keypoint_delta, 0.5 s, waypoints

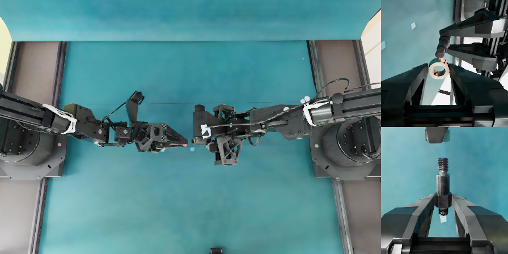R 62 713 161, -43 90 0, 0 0 100, 19. L -20 700 158, 93 36 1, 36 -93 0, 24. Camera 808, 1 96 27, 100 -1 0

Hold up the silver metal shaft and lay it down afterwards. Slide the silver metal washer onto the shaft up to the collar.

R498498500499499518498499480 L506504504491522500509478500
